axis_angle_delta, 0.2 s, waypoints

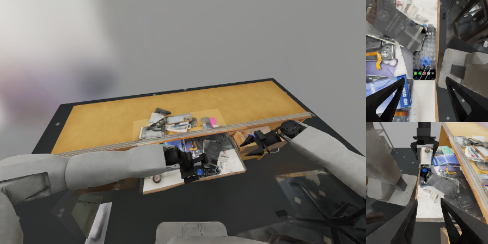R 453 -248 146, -18 80 -58, 98 22 -1, 49. L 383 9 67, 7 -42 -91, -98 -19 1, 89. Base. Camera 160 59 727, 63 0 -77, 0 -100 0

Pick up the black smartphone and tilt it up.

right position: 0.1 -0.3 0.1; rotation: -0.55 -0.76 0.34 0.9; gripper: 5.0
left position: -0.4 0.1 -1.2; rotation: -0.68 -0.61 -0.41 0.4; gripper: 9.0
base: 0.0 0.0 0.1
